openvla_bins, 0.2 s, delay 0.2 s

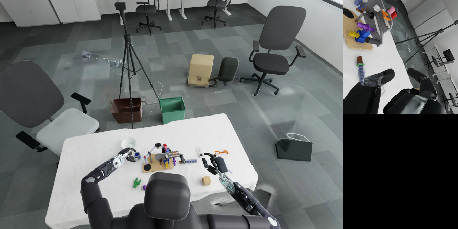R 198 257 1012, -63 -36 68, 25 -93 -26, 24, tips 17 18 127, 21 72 146, 6 38 86, -11 34 83, -29 33 81. L -256 297 1218, 46 40 79, -36 -73 58, 40, tips -35 4 128, -35 74 145, -11 34 84, 6 36 82, 22 39 80. Camera 1186, 0 -63 -78

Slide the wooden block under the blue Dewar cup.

128 128 128 128 128 128 76 128 128 128 128 128 128 128 128 128 128 128 128 128 128 128 135 149 113 128 122 117 0 128 128 128 128 128 128 128 128 128 128 128 128 128 128 128
